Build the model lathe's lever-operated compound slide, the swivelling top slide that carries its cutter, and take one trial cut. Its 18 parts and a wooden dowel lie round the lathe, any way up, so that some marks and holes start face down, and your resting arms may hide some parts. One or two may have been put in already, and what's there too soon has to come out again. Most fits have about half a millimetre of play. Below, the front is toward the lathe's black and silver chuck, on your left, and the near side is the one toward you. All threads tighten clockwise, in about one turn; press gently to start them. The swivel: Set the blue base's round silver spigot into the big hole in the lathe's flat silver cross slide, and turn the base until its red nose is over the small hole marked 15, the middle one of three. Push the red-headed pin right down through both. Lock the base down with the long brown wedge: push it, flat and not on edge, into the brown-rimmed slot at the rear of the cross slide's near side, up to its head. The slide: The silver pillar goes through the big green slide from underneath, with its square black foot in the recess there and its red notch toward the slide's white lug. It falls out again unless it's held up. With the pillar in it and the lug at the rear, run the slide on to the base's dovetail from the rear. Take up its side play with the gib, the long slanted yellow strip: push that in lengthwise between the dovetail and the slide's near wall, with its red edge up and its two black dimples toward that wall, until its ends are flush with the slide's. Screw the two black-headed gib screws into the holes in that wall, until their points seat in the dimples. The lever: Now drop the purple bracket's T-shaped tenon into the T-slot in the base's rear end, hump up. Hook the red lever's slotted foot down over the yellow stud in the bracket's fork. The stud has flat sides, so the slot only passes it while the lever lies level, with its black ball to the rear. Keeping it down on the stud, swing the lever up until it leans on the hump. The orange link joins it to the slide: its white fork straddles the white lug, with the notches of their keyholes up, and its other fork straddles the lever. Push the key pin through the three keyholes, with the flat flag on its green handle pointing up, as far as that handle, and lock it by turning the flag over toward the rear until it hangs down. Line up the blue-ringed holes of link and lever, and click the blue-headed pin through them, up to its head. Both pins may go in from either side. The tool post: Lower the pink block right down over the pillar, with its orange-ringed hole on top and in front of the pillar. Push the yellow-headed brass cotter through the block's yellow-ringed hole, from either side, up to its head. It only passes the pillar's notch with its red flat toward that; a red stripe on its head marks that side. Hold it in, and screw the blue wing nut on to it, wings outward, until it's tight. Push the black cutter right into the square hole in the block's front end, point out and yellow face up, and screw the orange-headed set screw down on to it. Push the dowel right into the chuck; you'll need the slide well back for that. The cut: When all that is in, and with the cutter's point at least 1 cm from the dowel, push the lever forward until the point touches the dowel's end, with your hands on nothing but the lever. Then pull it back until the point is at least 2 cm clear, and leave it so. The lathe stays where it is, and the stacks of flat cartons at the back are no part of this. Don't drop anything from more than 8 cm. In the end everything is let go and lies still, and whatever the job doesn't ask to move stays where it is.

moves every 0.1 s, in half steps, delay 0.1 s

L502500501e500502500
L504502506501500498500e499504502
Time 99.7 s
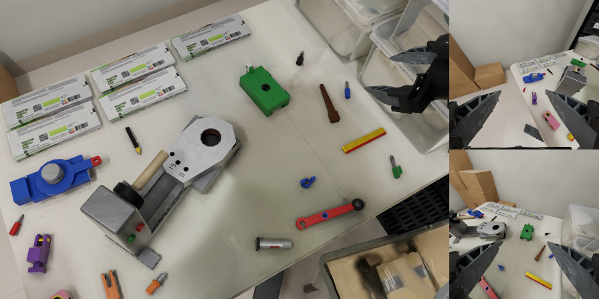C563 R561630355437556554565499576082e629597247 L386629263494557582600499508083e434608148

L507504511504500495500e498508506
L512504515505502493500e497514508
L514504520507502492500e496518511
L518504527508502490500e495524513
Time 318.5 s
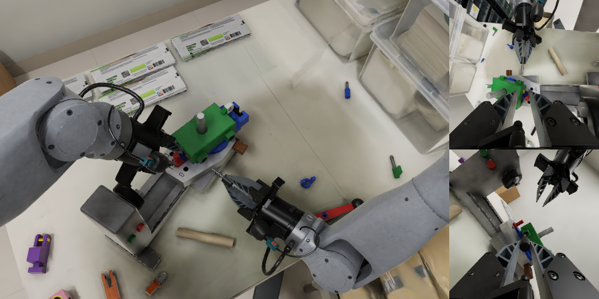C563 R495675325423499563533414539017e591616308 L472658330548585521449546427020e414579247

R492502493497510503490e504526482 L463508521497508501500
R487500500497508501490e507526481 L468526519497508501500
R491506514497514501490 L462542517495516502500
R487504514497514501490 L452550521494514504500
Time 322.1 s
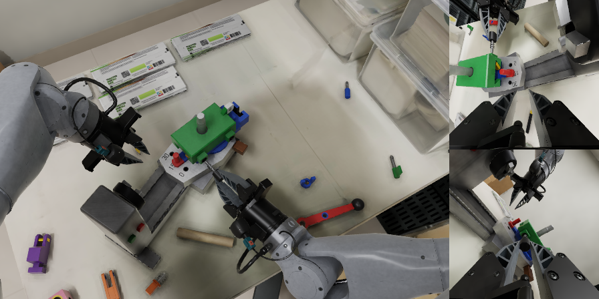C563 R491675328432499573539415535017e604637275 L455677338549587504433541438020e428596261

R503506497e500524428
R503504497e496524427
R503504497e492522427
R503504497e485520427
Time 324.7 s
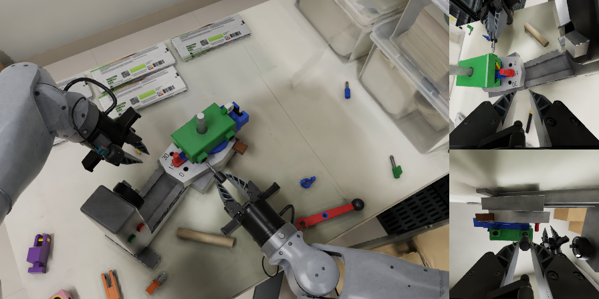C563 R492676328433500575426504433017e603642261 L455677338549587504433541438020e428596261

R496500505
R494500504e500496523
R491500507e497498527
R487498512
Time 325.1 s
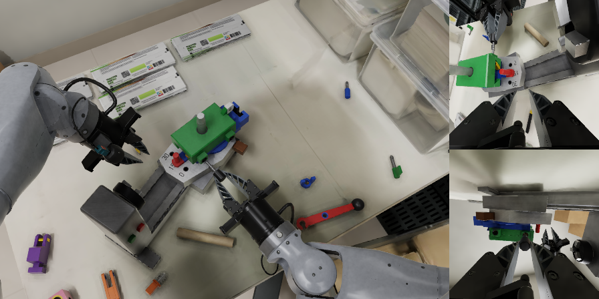C563 R491676329434501575425506434017e602642263 L455677338549587504433541438020e428596261

R487498514
R488500511
R488500509
R491500507e495498520
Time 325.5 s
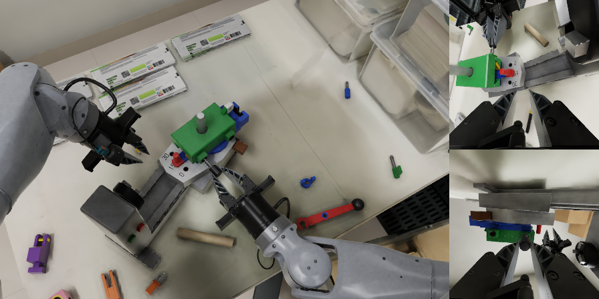C563 R489676331433500575426507433017e601643265 L455677338549587504433541438020e428596261

R493500508e497496522
R492500510
R492500510
R496502505481500519490
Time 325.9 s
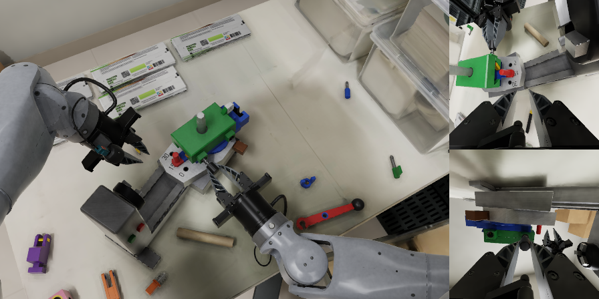C563 R488675332433500574426506433017e600643268 L455677338549587504433541438020e428596261

R497502503463500538490
R497502501459500545490
R497502501459500545490
R497502501459500545490
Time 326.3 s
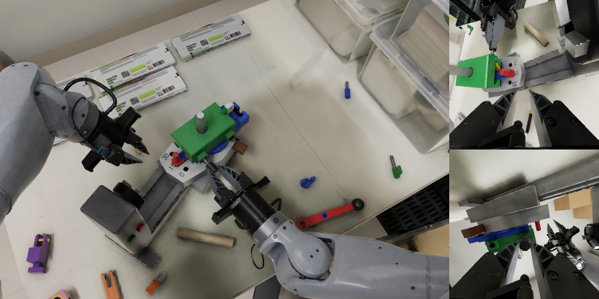C563 R488675332433500574429469437017e600643267 L455677338549587504433541438020e428596261

R497502501459500545490
R497502501459500545490
R497500501460500543490
R497500501460502543490
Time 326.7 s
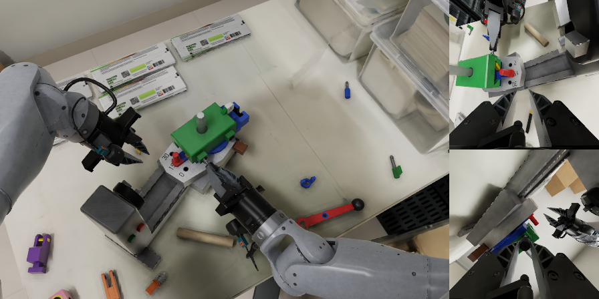C563 R488676332433500574447430452017e600644265 L455677338549587504433541438020e428596261

R497500501459502545490
R497500501458500547490
R499500502458500547490
R499502502476500526490
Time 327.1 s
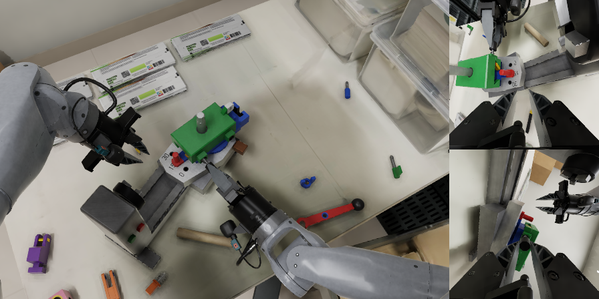C563 R488675332433501574475406478017e600645261 L455677338549587504433541438020e428596261

R499502502494500506490
hold
hold
hold
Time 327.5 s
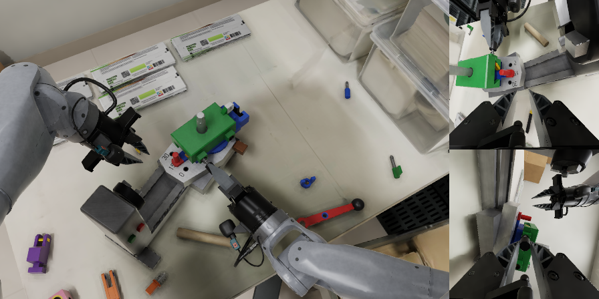C563 R488675332433501574482403485017e599646259 L455677338549587504433541438020e428596261

R499500502481502519490
R499500502463502540490
R497500501458502547490
R499502502459502545490
R499502502459500545490
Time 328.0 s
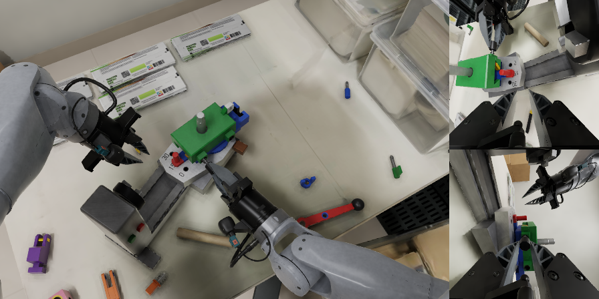C563 R488675332433501574509401509017e598647254 L455677338549587504433541438020e428596261

R499502502458500547490
R499502502458502547490
R499502502459502545490
R500502500459502545490
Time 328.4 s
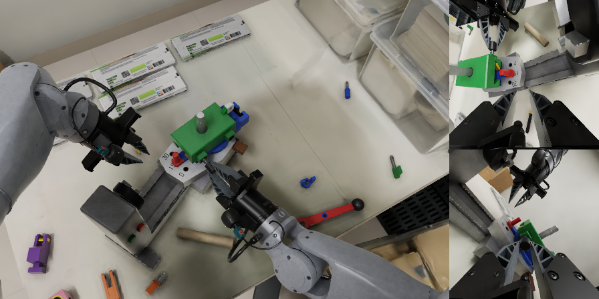C563 R488675333433501574541417538017e595648249 L455677338549587504433541438020e428596261

R500500500459502545490
R500500500458502547490e490504486
R500500500458502547490e491504488
R500502500459500545490
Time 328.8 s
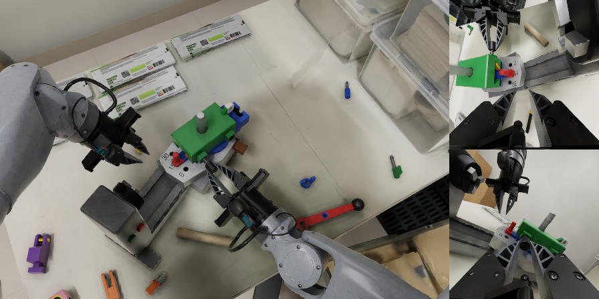C563 R488675333433501575565452559017e593650244 L455677338549587504433541438020e428596261

R499502502459500545490
R499502502459502545490
R500500500459502545490
R500500500458502547490
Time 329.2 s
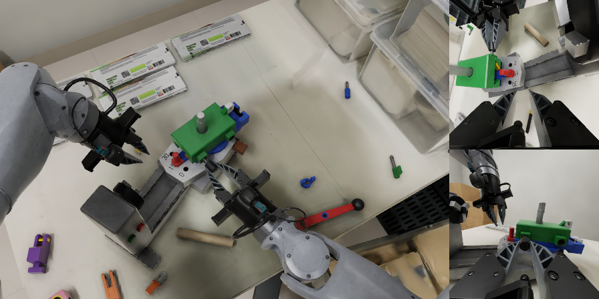C563 R487675333433501574574496567017e591650241 L455677338549587504433541438020e428596261

R500502500458500547490
R500502500459500545490
R500502500459502545490
R500502500458502547490
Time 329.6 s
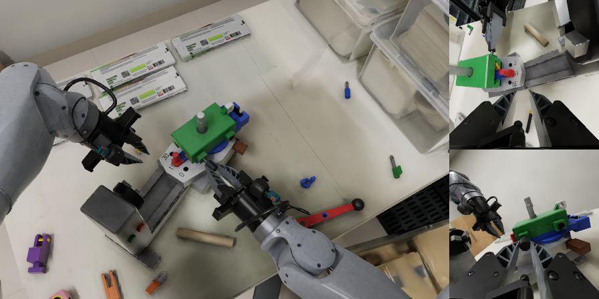C563 R487675333433501574568542560017e588651239 L455677338549587504433541438020e428596261

R499502502458502547490
R499502502459500545490
R500502500459500545490
R500502500459502545490
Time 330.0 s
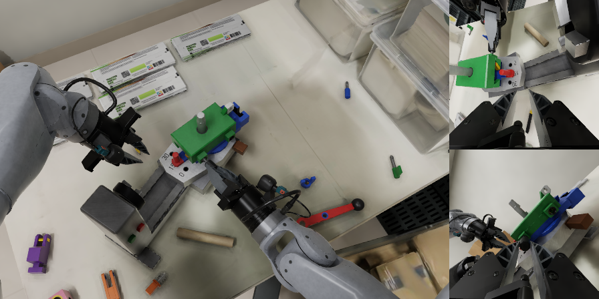C563 R487675333433501574546579541017e585652235 L455677338549587504433541438020e428596261

R500502500458502547490
R500502500458502547490
R500502500458500547490
R500500500458500547490
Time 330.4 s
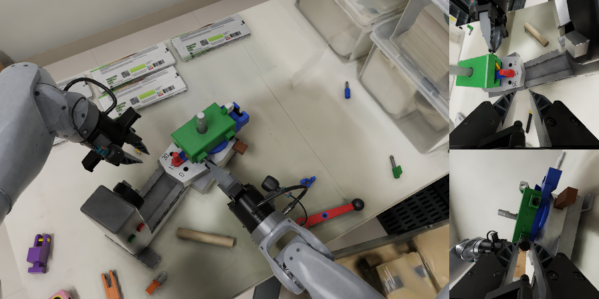C563 R487675333433501574515598512017e581652231 L455677338549587504433541438020e428596261

R500502500458502547490
R500502500456502546490
R499500502456500546490
R500502500459500545490
